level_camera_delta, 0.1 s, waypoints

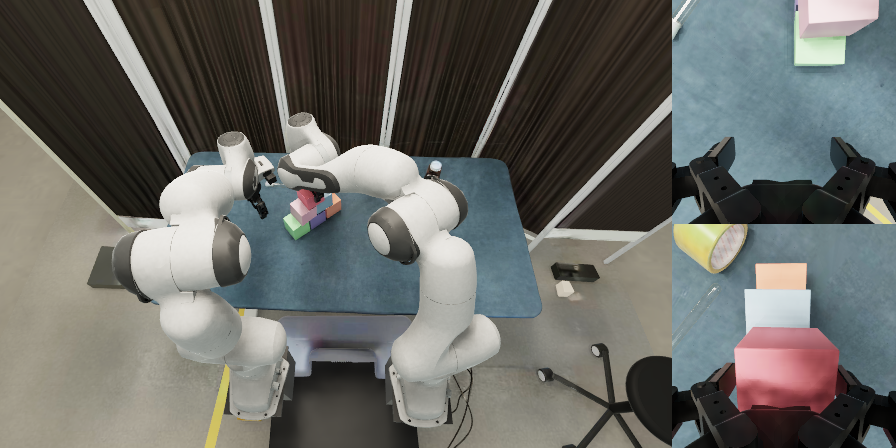R -106 1033 747, 1 100 -2, 59 -2 -81, 85. L -285 1027 679, 0 100 0, 60 0 -80, 85. Camera 1216, -1 86 51, 100 2 0

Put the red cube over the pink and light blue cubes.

R499500502501500501499 L500500500500500500501
